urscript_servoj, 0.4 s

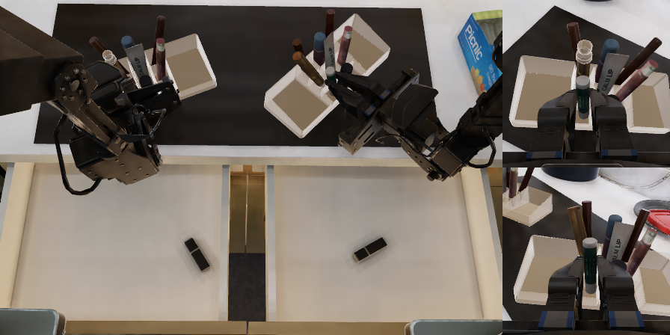R joints 1 59 28 -45 -80 -10, 451 -145 71, 71 69 -15, 70 -68 20, 13. L joints -33 44 35 -55 -57 -4, 430 182 76, 84 27 -47, 40 -89 20, 13. Camera -13 -8 810, 39 -1 -92, 1 -100 2
servoj([0.0133, 1.0300, 0.4852, -0.7809, -1.3912, -0.1659]) # right
rq_move(207) # right
servoj([-0.5779, 0.7608, 0.6158, -0.9626, -1.0031, -0.0616]) # left
rq_move(206) # left

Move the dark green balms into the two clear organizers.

servoj([0.0173, 1.0650, 0.4605, -0.7765, -1.3994, -0.1813]) # right
rq_move(255) # right
servoj([-0.5765, 0.7966, 0.5987, -0.9512, -1.0146, -0.0805]) # left
rq_move(255) # left
